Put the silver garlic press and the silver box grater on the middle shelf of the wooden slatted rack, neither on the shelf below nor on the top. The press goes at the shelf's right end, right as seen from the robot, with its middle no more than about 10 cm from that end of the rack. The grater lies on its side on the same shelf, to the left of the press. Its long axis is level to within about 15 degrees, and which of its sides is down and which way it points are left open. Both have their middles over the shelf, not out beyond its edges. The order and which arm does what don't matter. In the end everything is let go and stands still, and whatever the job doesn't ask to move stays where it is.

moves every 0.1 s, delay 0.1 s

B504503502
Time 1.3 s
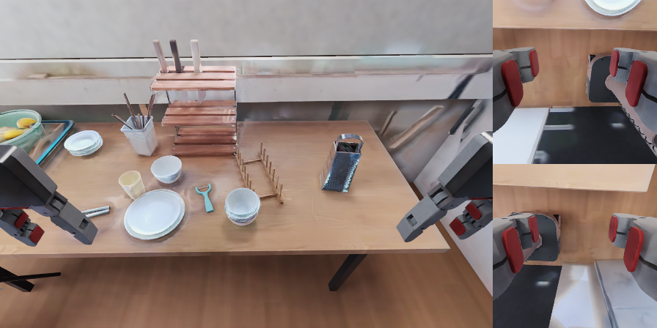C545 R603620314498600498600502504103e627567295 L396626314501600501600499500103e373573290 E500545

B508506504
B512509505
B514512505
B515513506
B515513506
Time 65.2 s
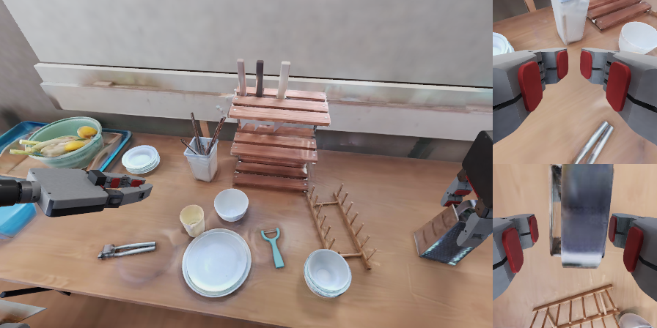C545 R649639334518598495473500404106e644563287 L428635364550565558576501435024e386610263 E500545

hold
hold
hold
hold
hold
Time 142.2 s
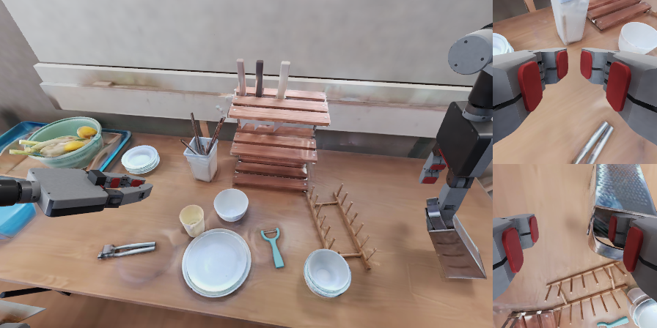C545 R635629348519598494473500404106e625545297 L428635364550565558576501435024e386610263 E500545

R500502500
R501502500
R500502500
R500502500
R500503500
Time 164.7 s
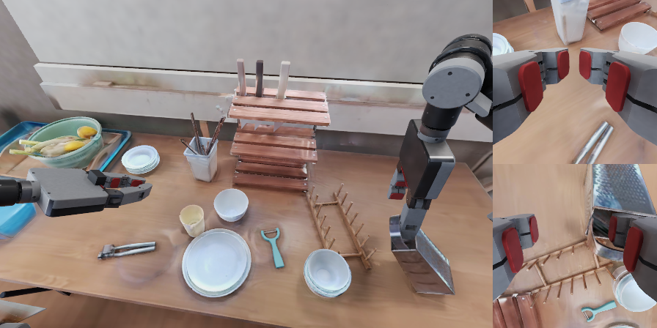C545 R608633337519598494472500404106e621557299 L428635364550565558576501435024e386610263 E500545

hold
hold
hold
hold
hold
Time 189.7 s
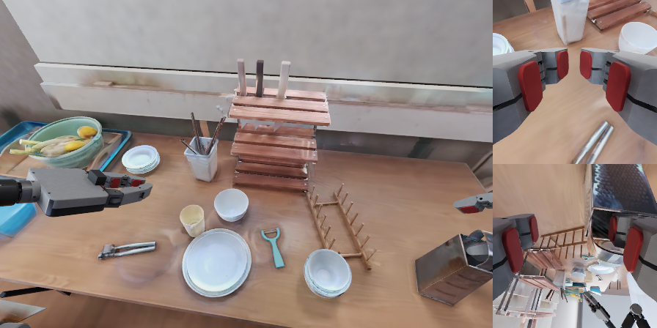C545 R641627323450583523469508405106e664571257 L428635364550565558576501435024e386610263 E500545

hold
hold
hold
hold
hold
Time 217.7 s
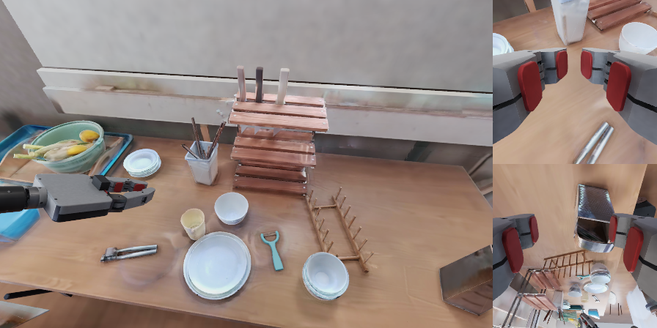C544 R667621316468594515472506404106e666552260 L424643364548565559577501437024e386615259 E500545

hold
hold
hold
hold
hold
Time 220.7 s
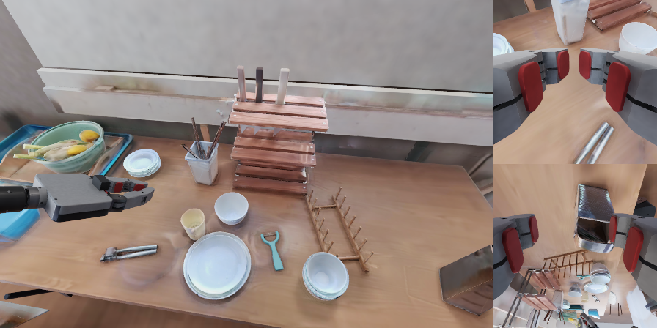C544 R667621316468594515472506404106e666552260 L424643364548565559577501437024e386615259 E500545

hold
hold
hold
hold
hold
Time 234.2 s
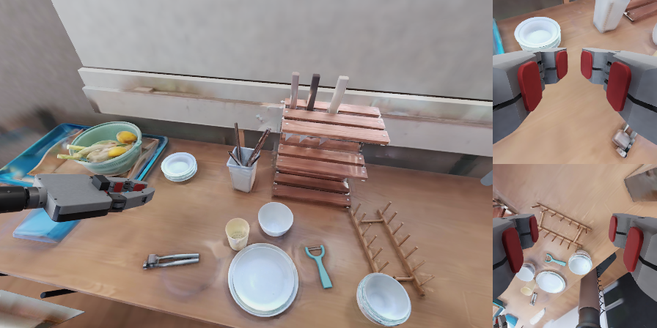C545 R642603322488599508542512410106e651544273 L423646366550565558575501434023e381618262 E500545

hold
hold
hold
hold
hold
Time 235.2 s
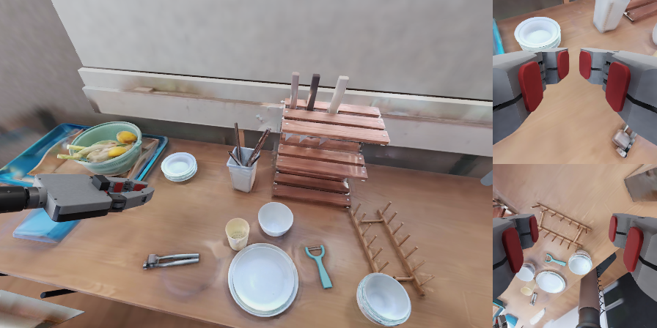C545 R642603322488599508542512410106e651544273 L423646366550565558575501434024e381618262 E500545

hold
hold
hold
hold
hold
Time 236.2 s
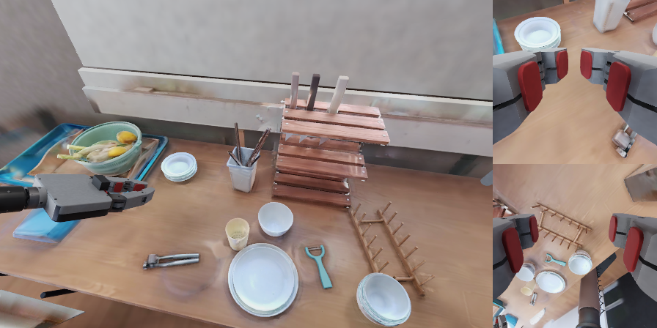C545 R642603322488599508542512410106e651544273 L423646366550565558575501434022e381618262 E500545

hold
hold
hold
hold
hold
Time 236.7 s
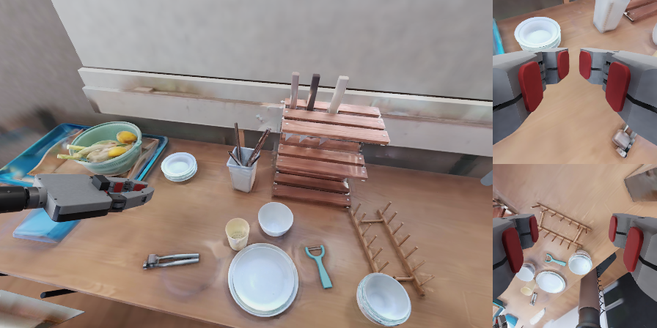C545 R642603322488599508542512410106e651544273 L423646366550565558575501434024e381618262 E500545

hold
hold
hold
hold
hold
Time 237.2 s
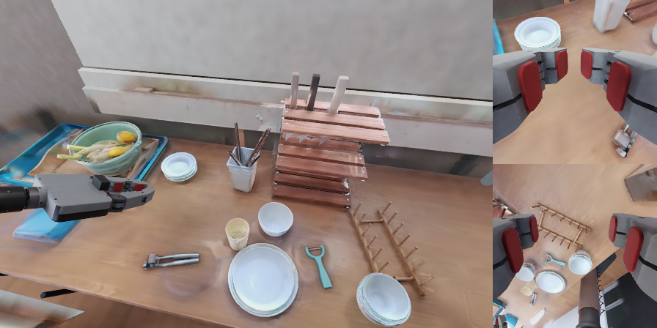C545 R642603322488599508542512410106e651544273 L423646366550565558575501434024e381618262 E500545

hold
hold
hold
hold
hold
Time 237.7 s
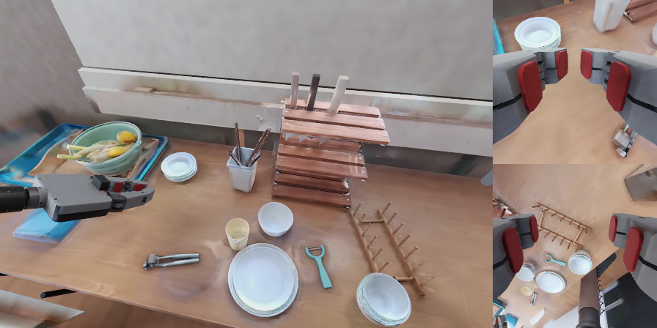C545 R642603322488599508542512410106e651544273 L423646366550565558575501434022e381618262 E500545

hold
R494501502501498499500 L500501498
R488502503501497499500 L500502496501502500500
R487502502500497499500 L501503495
R487502502500497499500 L500503496500502499500
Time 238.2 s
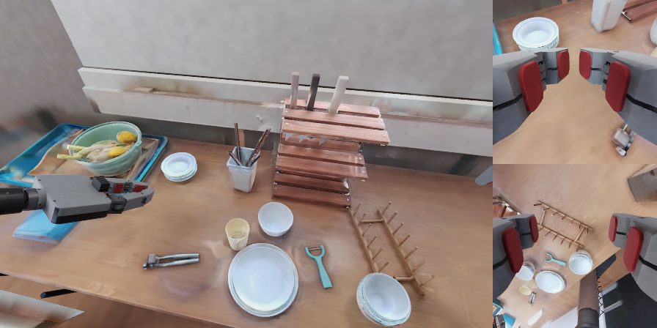C545 R639603323489599509545513411106e650545274 L423646364551564557574501433023e380618261 E500545

R487502503500497499500 L501503495500503499509
R486502502500497499500 L500503495500503500507
R486502502501497499500 L500503495500503499500
R486502503501496499500 L500503495500503499500e503501499
R486502503500496499500 L500503495501503499500e504501499
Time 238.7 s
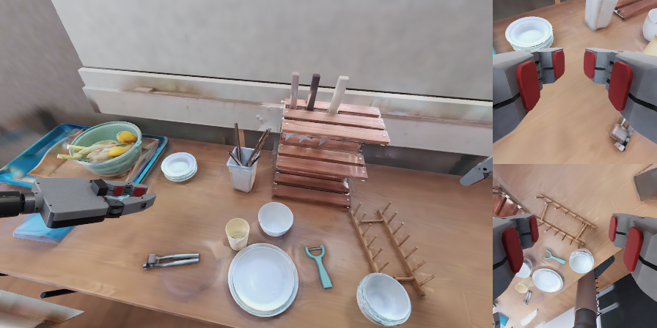C545 R632604324490599509550513414106e648547277 L423648362555563554570500429030e379618259 E500545

R486502502500497499500 L501502495501503499500
R486502502501497499500 L501503494500503499505
R489502502 L501503496
R490502502500498499500 L500503496500502500507
R487502502500497498500 L500503494500503500511
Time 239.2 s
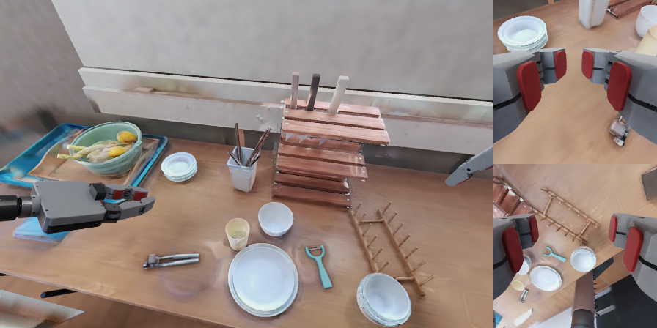C545 R625605325492599509554512417106e646548279 L424649359559562552566500425036e379618259 E500545

R486502503500497498500 L500503494501503499500
R486502503500497499500 L501504495501504499500
R486502503501497499500 L501504495500503499500
R486502502501497499500 L500503494500503499500
R486502502500497499500 L500503494500503499500
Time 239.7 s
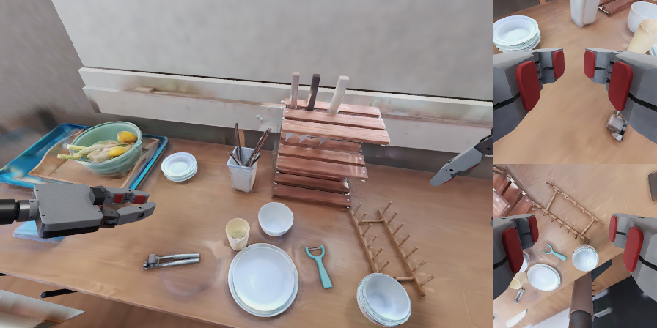C545 R618606327494599510559512420106e643548283 L425650356563560549561500421038e377618258 E500545

R489501502500497499500 L500503496500502500500
R489501502500497499500 L500503496500503500506
R487502502500497499500 L501504494500504499507
R486502503501497499500 L500503494501503499500e501500500
R486502503501497499500 L500503495501503499500e502501500
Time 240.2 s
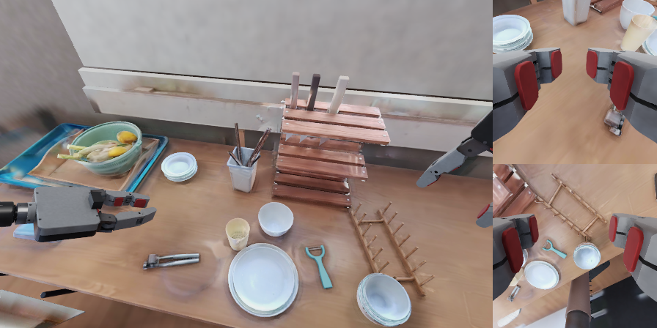C545 R611607328495599510563511423106e639548286 L425652353566560546557500418044e375617257 E500545

R486502502500497499500 L501503495500503499500
R486502502500497499500 L501503495500503499500
R486502503500497499500 L501503495500503499505
R489502502 L501503495500502499500
R489501502501498499500 L500503495501503500506
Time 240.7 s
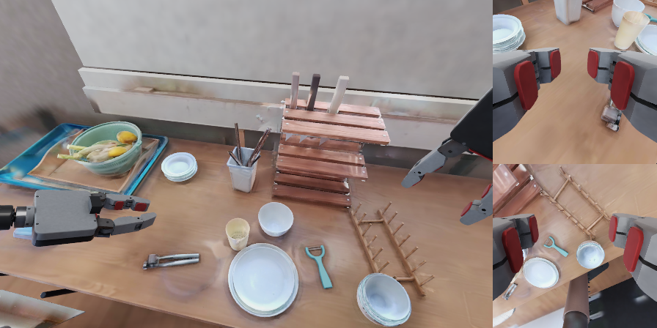C545 R604608329496599510567510426106e635549289 L426653351570558542553499415041e374617257 E500545

R487502502501497499500 L500503495501503500508
R486502502500496499500 L501503495500503499500
R486502502500497499500 L501503494500503499500
R485502503501497499500 L500503495500503499500
R486502503501497499500 L501504495500504499500
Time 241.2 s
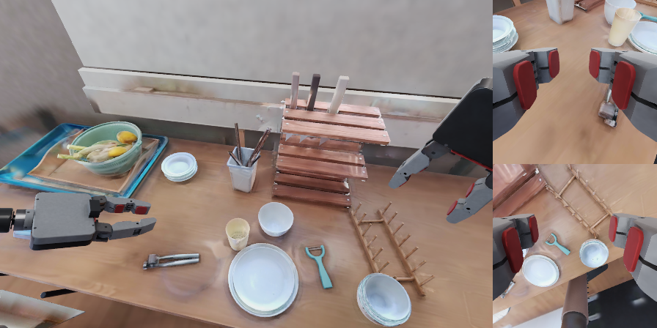C545 R597609330498599511571509430106e631549292 L426655348573557538547499412047e373616257 E500545

R486502502500497499500 L501503494500504499500
R489501502500497499500 L500502495
R489501502500497499500 L500503496501502500500
R487502502500498499500 L501504495501503499507
R486502502501497499500 L501504494500503499506
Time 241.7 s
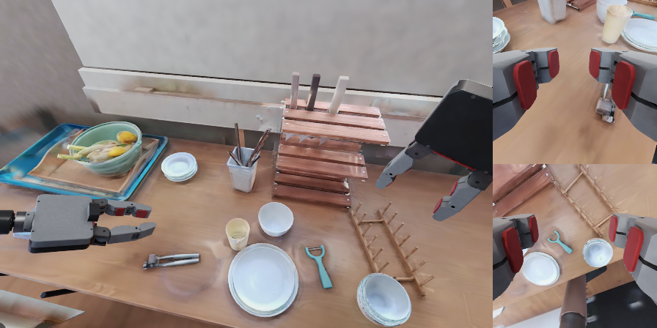C545 R591610331499599511575508434106e626548294 L427657345576555534542499409053e372615258 E500545

R486502503501497498500 L501504495500503499500
R486502503500497498500 L501504495500503499500
R485502502500497499500 L501504494500503499500
R486502502501497499500 L501504494501504499500
R489501502 L500503496
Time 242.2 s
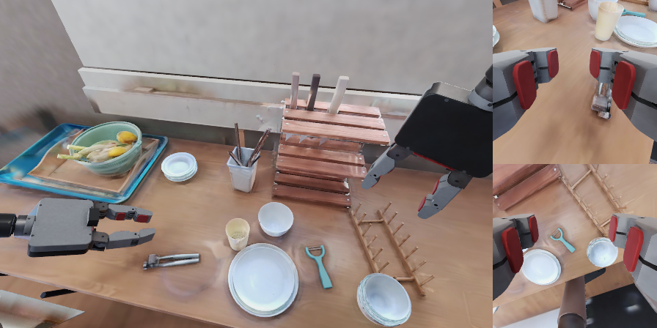C545 R584611333501599512578507438106e621548296 L427659342578554531537498407052e370614258 E500545

R489501502500498499500 L500503496500502500500
R487502502500497499500 L501505495500503500500
R486502502500497499500 L501505495500503499505
R486502502500497499500 L501505495500503499500
R485502503501497499500 L501506494501503499500
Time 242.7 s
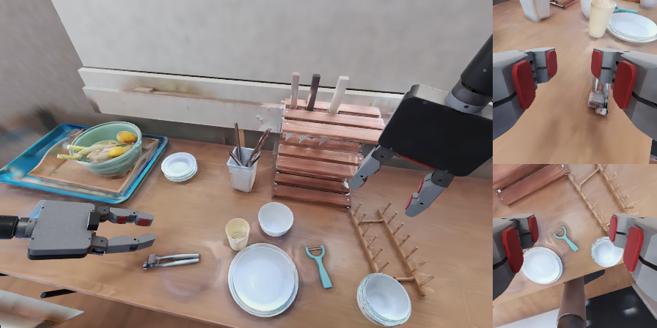C545 R577611334502599513581506442106e615547298 L428661340581553526532498405052e369613259 E500545

R486502503501496499500 L501505494501503499500
R486502502500496499500 L501505495500503499500
R489501501 L500504496500503499500
R489501502500498499500 L500504496500503500500
R487502502501497499500e484504503 L501505495500503500500
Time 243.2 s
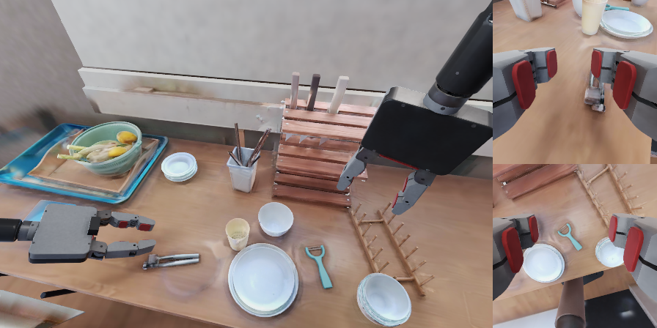C545 R570612335503599514584505446106e609547300 L428664337583552522526499404056e368611261 E500545

R485502502501497499500e483505503 L501506494500503499500
R485503502500497499500 L501506495500503499500
R486502502500497499500 L501505495501503499505
R486502502500497499500 L501505495501503499500
R486502502500497499500 L500506494500503499500
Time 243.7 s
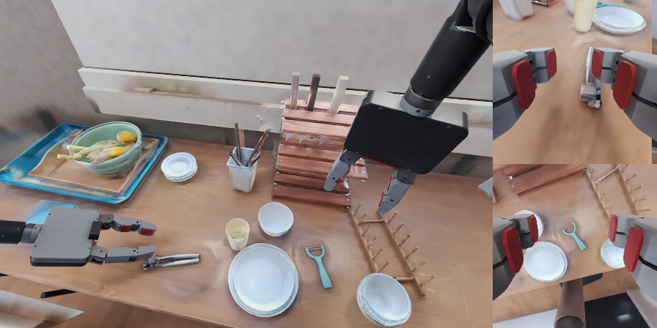C545 R563613336504599515587504451106e601548301 L429667334585550517521499402054e367610263 E500545

R489501502500498499500 L500504496
R489501502501497499500e484504501 L501504496500503500500
R487502502501497499500e482506501 L501505495501504499500
R485503501500497499500 L501505496500503499500
R487502502500497499500 L501504496500502500500
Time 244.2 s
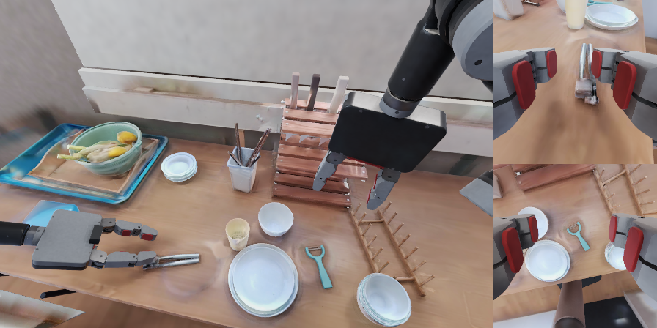C545 R556614338505599516589502455106e594548301 L429669331586549513515499401057e366607266 E500545

R488501502500498499500 L501504496500502500500
R489501501500498499500 L500504496500502499500
R490501501 L500503497501502499505
R492501502501498499500e487505499 L500503497
R493501502e487506499 L501503497500502500500
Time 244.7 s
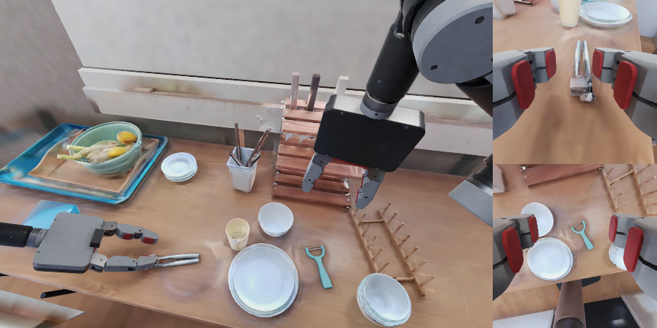C545 R551614339507598517591501458106e589547300 L429671329587548510512500401055e366605269 E500545

R492502500500498500500 L500503497e499493508
R495501500
R496501500 L500501499500501500500
R495501501500499499500 L501502499e499494507
R495501501 L500501499
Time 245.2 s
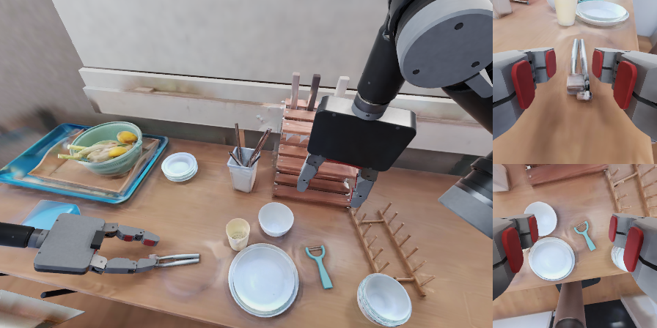C545 R548615339507598517592500460106e585548300 L430672328587548508509500400059e366604271 E500545

R496500500 L500501498500501499500
R496500500500499500500 L500502499e500494507
R496501501 L500501500500501500505
R497501501
R497500500500499499500e494503499 L500501499
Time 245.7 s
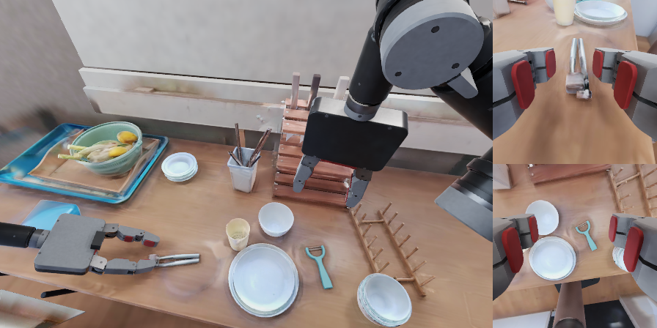C545 R546615339507598517592500461106e583548300 L430673328588547507508500400057e365602273 E500545

R497500500e494503499
R497501500
R498501500 L501501499
R498500500500499500500 L501501499500501500500
R498500501 Le499494506
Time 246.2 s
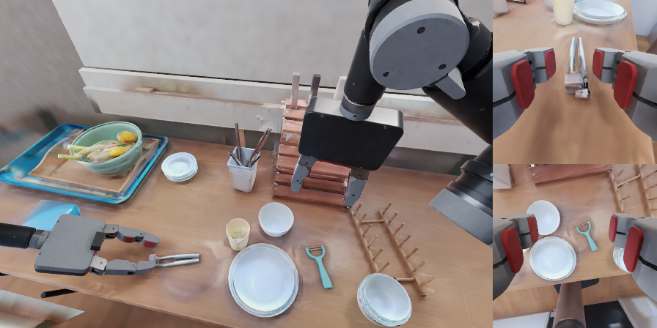C545 R545615340507598518593500463106e581548299 L430673327588547506507500400060e365602273 E500545

R498501501 L500500500
R497501500 L500501499
R497500500
R498500500500499500500 L500501499500501499500e500493507
R498500500 Le500492508
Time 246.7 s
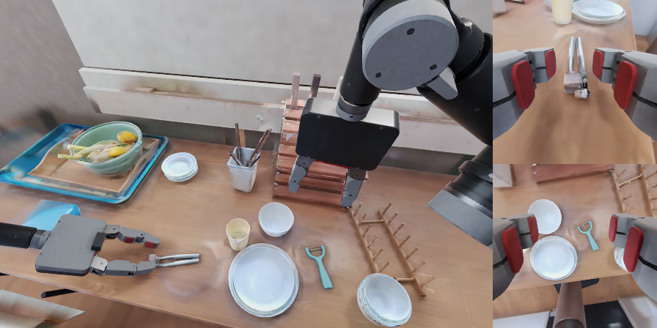C545 R544615340507598517593500463106e580548299 L430674326588547505506500400057e365601274 E500545

Le500499502
hold
hold
hold
hold
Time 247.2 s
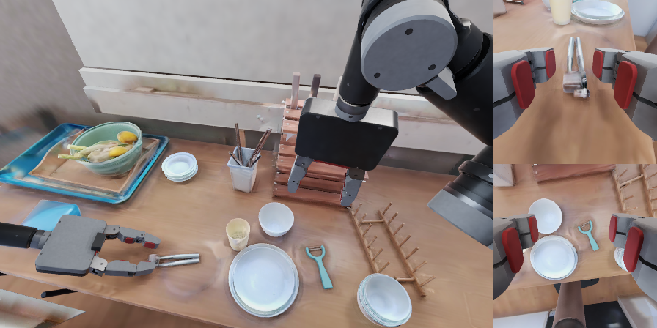C545 R543615340507598517593500464106e580548299 L430674327588547505506500400060e365599276 E500545

hold
hold
hold
hold
hold
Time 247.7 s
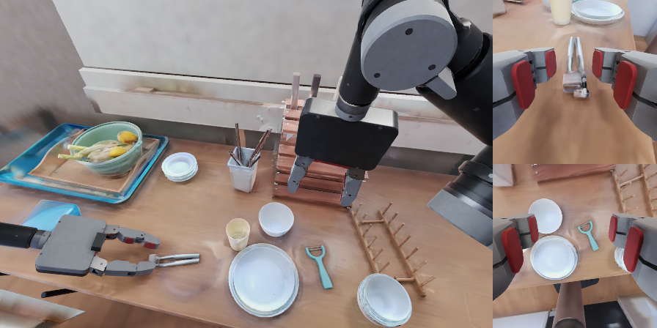C545 R543615340507598517593500464106e580548299 L430674327588547505506500400057e365599276 E500545

hold
hold
hold
hold
hold
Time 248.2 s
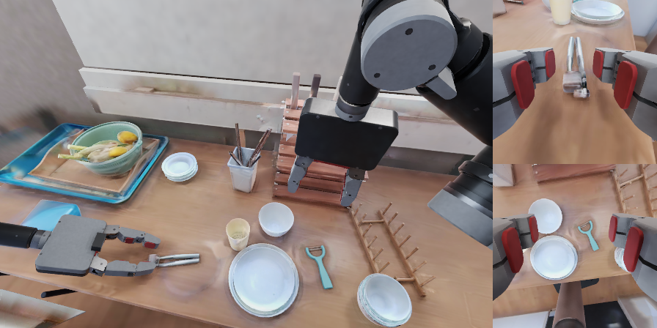C545 R543615340507598517593500464106e580548299 L430674327588547505506500400060e365599276 E500545

hold
hold
hold
hold
hold
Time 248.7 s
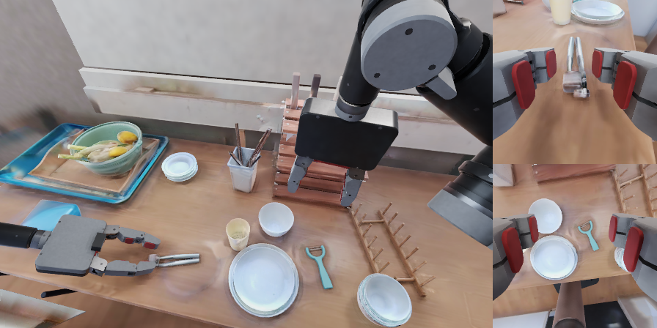C545 R543615340507598517593500464106e580548299 L430674327588547505506500400058e365599276 E500545

hold
hold
hold
hold
hold
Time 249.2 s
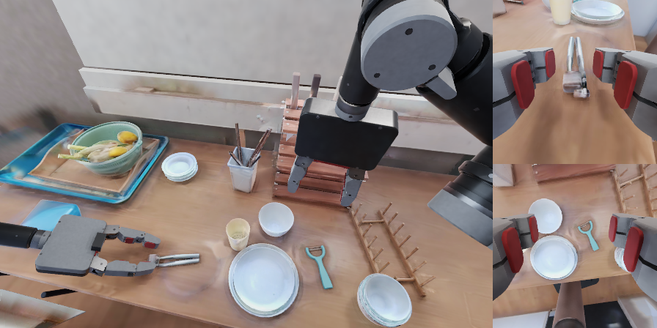C545 R543615340507598517593500464106e580548299 L430674327588547505506500400059e365599276 E500545

hold
hold
hold
hold
hold
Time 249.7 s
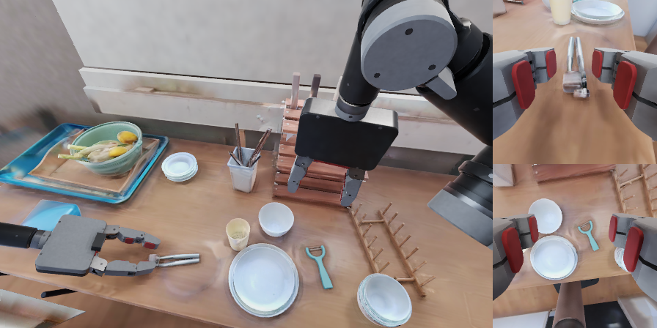C545 R543615340507598517593500464106e580548299 L430674327588547505506500400059e365599276 E500545

hold
hold
hold
hold
hold
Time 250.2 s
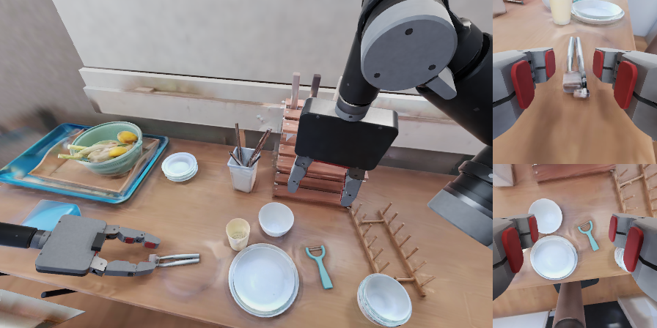C545 R543615340507598517593500464106e580548299 L430674327588547505506500400059e365599276 E500545

hold
hold
hold
hold
hold
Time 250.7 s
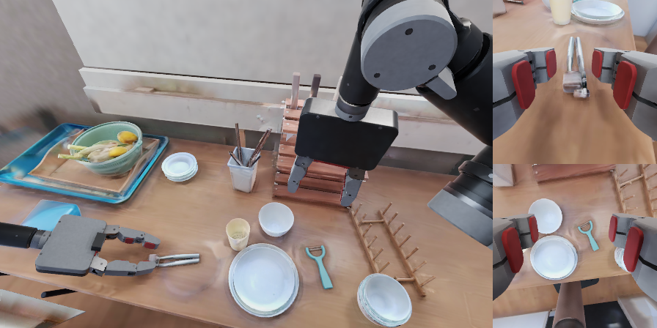C545 R543615340507598517593500464106e580548299 L430674327588547505506500400059e365599276 E500545

hold
hold
hold
hold
hold
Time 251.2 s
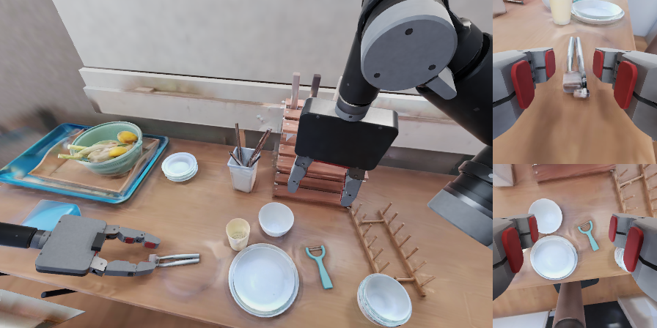C545 R543615340507598517593500464106e580548299 L430674327588547505506500400059e365599276 E500545

hold
hold
hold
hold
hold
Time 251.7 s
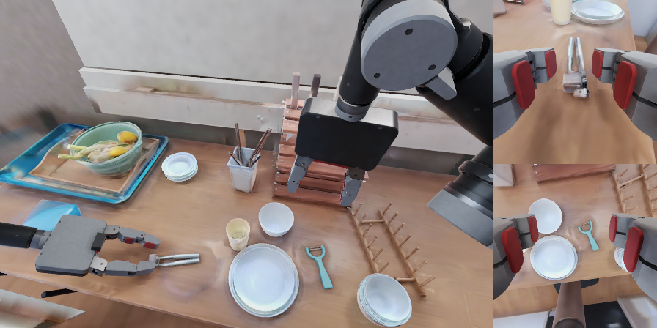C545 R543615340507598517593500464106e580548299 L430674327588547505506500400059e365599276 E500545

hold
hold
hold
hold
hold
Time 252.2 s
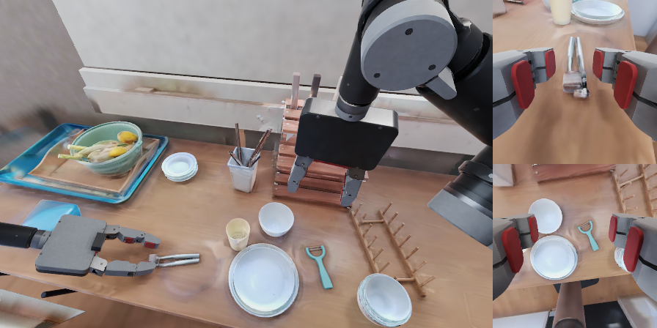C545 R543615340507598517593500464106e580548299 L430674327588547505506500400060e365599276 E500545

hold
hold
hold
hold
hold
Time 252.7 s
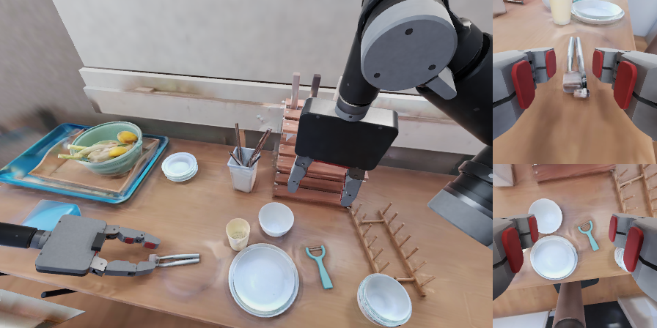C545 R543615340507598517593500464106e580548299 L430674327588547505506500400057e365599276 E500545

hold
hold
hold
hold
hold
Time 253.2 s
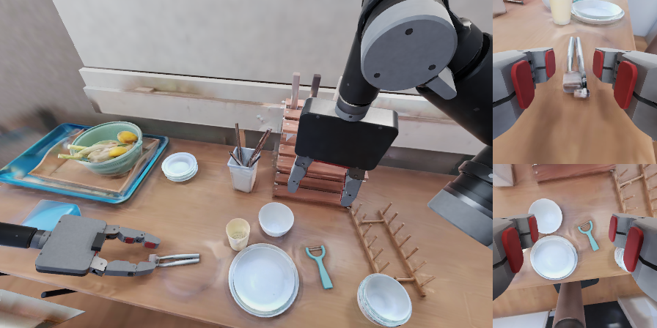C545 R543615340507598517593500464106e580548299 L430674327588547505506500400060e365599276 E500545

hold
hold
L500502500
L500503500
L500502500e500502499
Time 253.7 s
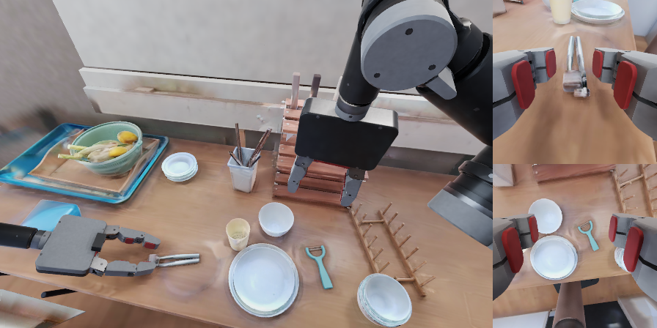C545 R543615340507598517593500464106e580548299 L430674327588547505506500400057e365598276 E500545

L500502500e500502498
L500503500
L500502500
L500502501
L501502501
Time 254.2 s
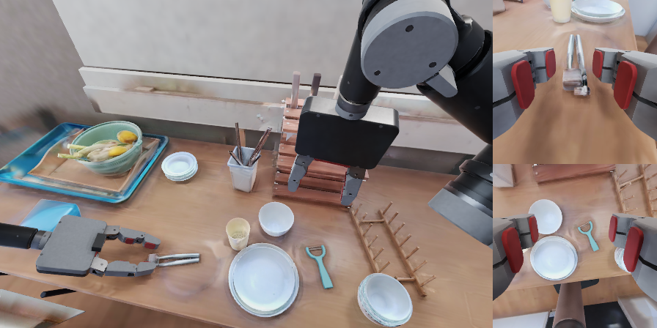C545 R544615340507598518593500464106e580547299 L430675327588547505506500400060e365597277 E500545

L501503500
L500503500
L500502500
L500502500
L500502500
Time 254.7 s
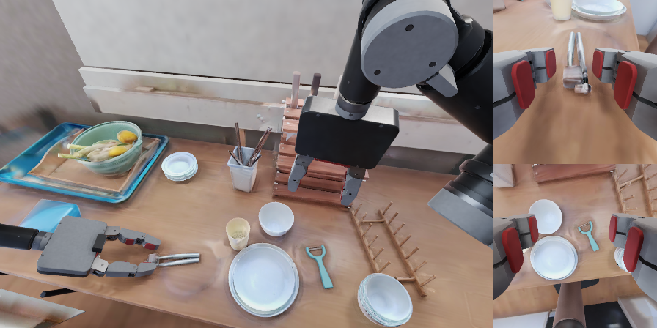C545 R544615340507598518593500464106e580547299 L430676327588547506506500400057e365595279 E500545

L500502500
L500503501
L501503501
L501503500500500500500
L500503500
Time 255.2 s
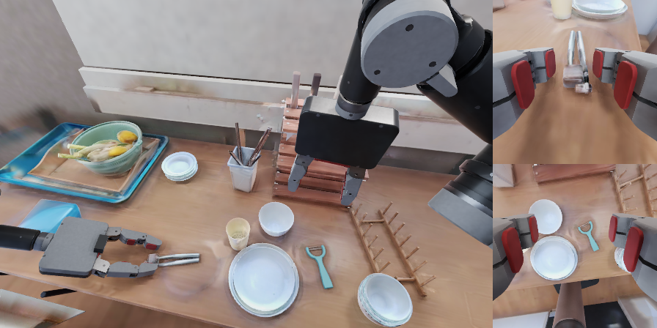C545 R543615340507598518593500464106e580547299 L430677327588547506507500400060e365595279 E500545

L500502500
L500502500
L500503500
L500503500
L500503500
